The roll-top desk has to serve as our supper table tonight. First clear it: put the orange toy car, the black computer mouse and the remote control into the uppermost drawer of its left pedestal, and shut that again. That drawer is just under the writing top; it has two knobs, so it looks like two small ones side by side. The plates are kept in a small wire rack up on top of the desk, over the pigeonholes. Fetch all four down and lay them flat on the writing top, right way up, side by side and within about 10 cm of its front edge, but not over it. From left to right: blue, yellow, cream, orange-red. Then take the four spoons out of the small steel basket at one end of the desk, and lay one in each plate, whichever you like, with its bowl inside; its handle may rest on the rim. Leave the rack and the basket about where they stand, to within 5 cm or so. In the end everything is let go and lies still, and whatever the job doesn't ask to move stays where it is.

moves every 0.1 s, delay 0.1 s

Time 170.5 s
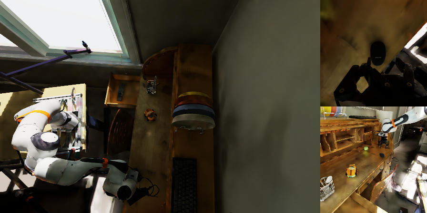C574 R452795195500600499414500449066e352690246

R498499501
R498499501
R498499501
R498499501
R498499501
R498499501
R498499501
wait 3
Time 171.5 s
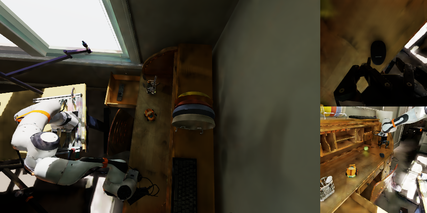C574 R452794195500600500414500449066e351690246

hold
hold
hold
hold
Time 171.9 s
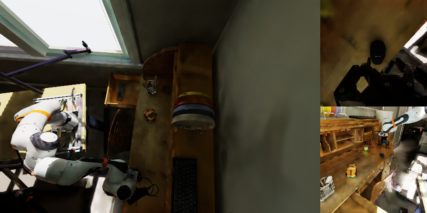C574 R451794195500600500414500449066e351690246

hold
hold
R502515503500498500518
R503529507500496500518
R504539509500495500517
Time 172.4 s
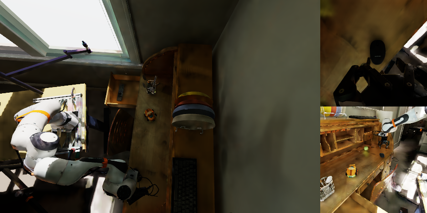C574 R450796196499600500414499449077e351690246

R507543505499495499508
R508541501498496499500
R508535497498497499500
R508529495498498499500
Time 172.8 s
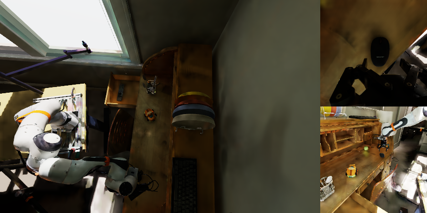C574 R450807199498600501416499446084e353693245

R509523494498498498500
R510519493497498498500
R510518493497498498500
R510517494497498499500
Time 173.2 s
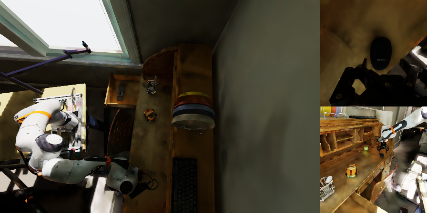C574 R449811199499600501416500446084e353696244

R510517494
R510517494
R511515494
R511513493
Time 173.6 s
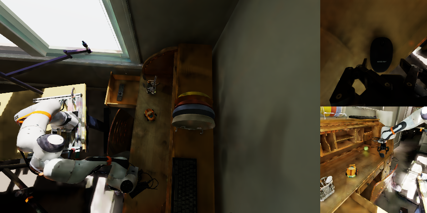C574 R449814199498600501416499445084e354697244

R512510493
R512508492
R512508492
R511508492
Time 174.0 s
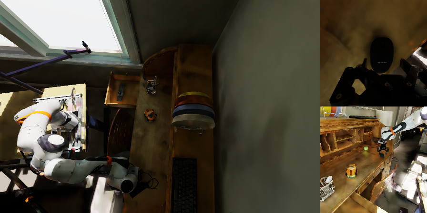C574 R450814199499600501416499445084e354698244

R510508494
R507506496
R504503497
R502500498
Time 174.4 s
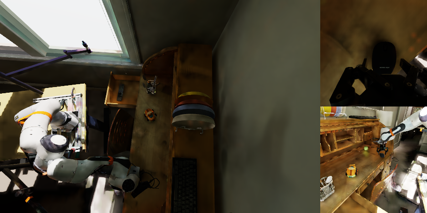C574 R452817198499600499417499444084e355701244

R500498499
R499497500
R498498501
R498498502
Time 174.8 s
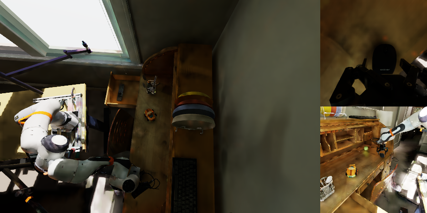C574 R452817197500600499417499445084e356701244

R498498502
R498499502
R498499502
R498499502
R498498502
R498499502
R498499502
R498499502
R498498502
R498498502
R498498501
R499499501
R499499500
hold
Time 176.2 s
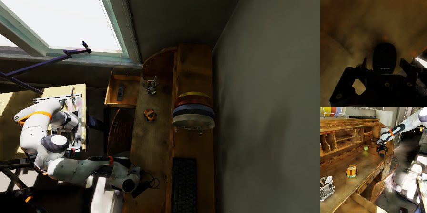C574 R452816198500600499417499444084e356701244

hold
hold
R499501500501501500460
R499501500501501500460
R499501500501501500460
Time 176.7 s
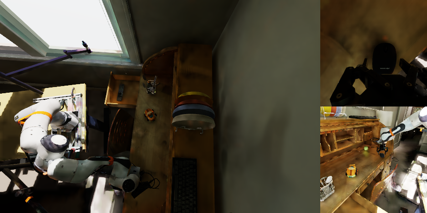C574 R452816197500600499417499445073e355701244

R500501500501500500460
R500501501501500500460
R500501501501500500460
R500478502501500500460
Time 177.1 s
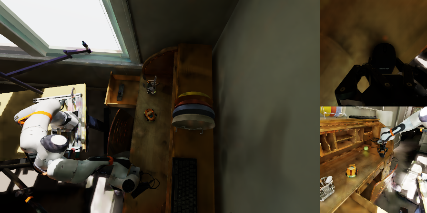C574 R452816197500600499416499445061e355700244

R500455503501500500460
R498444522500506500490
R495442541500512500490
R490459554499515501490
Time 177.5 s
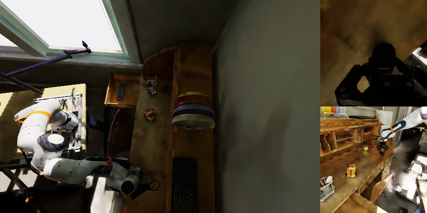C574 R453805201501600500413501450061e354694246

R486476558499515501490
R485489555499515501490
R489496540499512499490
R491497538498513498490
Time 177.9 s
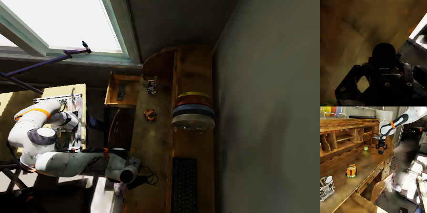C574 R450800218497600501407498463061e351682251

R494496539498514498490
R495495544498515498490
R498493536498511498490
R499492538497512498490
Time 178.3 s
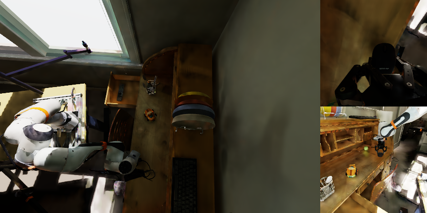C574 R447801230497600502403497477061e350677255

R499492539497513497490
R499493543497514497490
R499493535498511497490
R499493536498512497490
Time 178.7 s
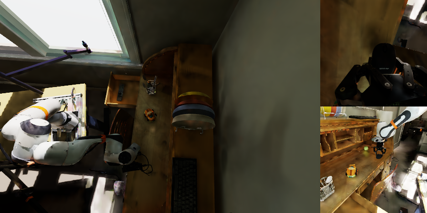C574 R445801243497600501401497490061e350672259

R499493538498513497490
R499493542497514497490
R501493536497511497490
R501492537497512497490
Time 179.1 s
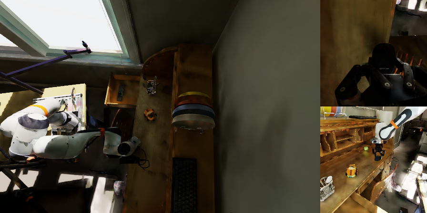C574 R443801255496600501400496503061e350668264

R501492538498513497490
R501492542498514497490
R502492534498511497490
R503492536497512496490
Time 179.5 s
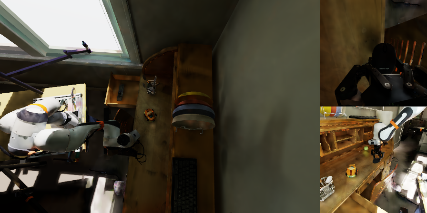C574 R441801267496600502401496516061e351665270

R503492538497513496490
R502493542498514496490
R503493535498511496490
R503493535498511496490
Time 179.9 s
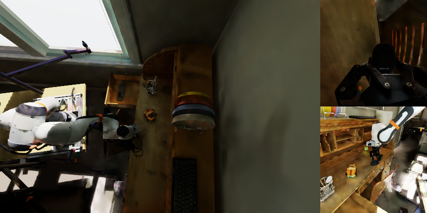C574 R440801279496600501405496529061e351662275

R503492537498513496490
R503493542498514497490
R504493535498511497490
R504492537498511496490
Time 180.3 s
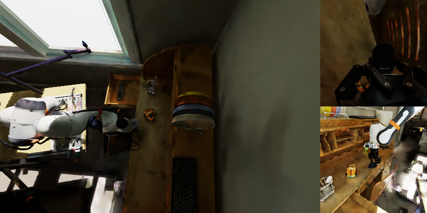C574 R438801291495600501409495542061e352660280

R504493538498513496490
R503493542498514496490
R505493535498511496490
R505493537498511496490
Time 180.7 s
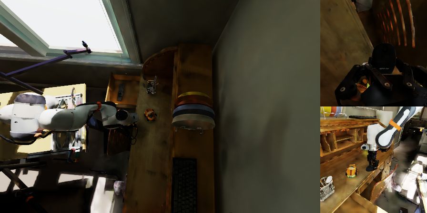C574 R436801303495600501416496553061e352659285

R505493539499512496490
R504493544499514496490
R505493537499511496490
R505493538499512496490
